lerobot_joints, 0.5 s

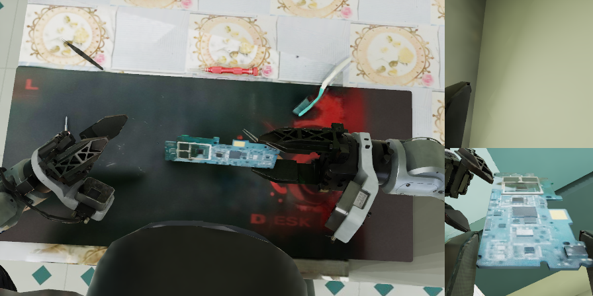R joints -44 -67 47 1 3 -67 9, 197 -32 278, -4 100 7, 49 -4 87, 46. L joints -20 81 -60 -1 55 6 82, 217 156 211, 50 -78 37, 57 -3 -82, 66. Camera 120 6 750, 16 2 -99, 11 -99 0
{"right_j1.pos": -44.0, "right_j2.pos": -66.7, "right_j3.pos": 46.8, "right_j4.pos": 0.6, "right_j5.pos": 3.1, "right_j6.pos": -67.5, "right_j7.pos": 9.2, "right_grip.pos": 56, "left_j1.pos": -19.6, "left_j2.pos": 81.5, "left_j3.pos": -60.0, "left_j4.pos": -0.9, "left_j5.pos": 55.2, "left_j6.pos": 6.4, "left_j7.pos": 81.7, "left_grip.pos": 80}

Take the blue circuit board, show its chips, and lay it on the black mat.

{"right_j1.pos": -49.1, "right_j2.pos": -73.9, "right_j3.pos": 70.4, "right_j4.pos": -8.1, "right_j5.pos": 45.8, "right_j6.pos": -61.8, "right_j7.pos": 31.5, "right_grip.pos": 50, "left_j1.pos": -19.1, "left_j2.pos": 81.6, "left_j3.pos": -59.1, "left_j4.pos": -0.8, "left_j5.pos": 55.8, "left_j6.pos": 6.1, "left_j7.pos": 81.5, "left_grip.pos": 81}
